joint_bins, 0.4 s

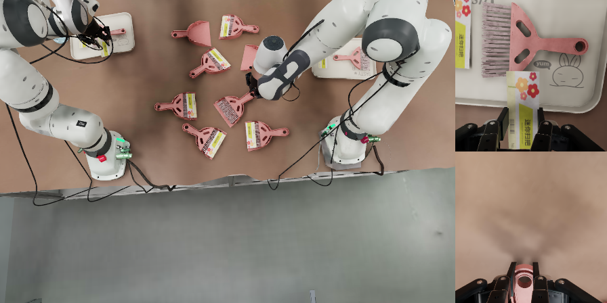R joints 50 14 12 -151 18 168 104, 203 -136 19, -7 12 -99, -86 -51 0, 24. L joints -18 9 19 -143 -7 154 -4, 477 543 74, 3 0 -100, 20 -98 1, 39. Camera -315 8 1161, 22 -1 -98, -7 -100 -1

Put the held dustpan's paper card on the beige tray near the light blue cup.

128 128 128 128 128 128 128 1 146 147 129 156 122 116 156 0
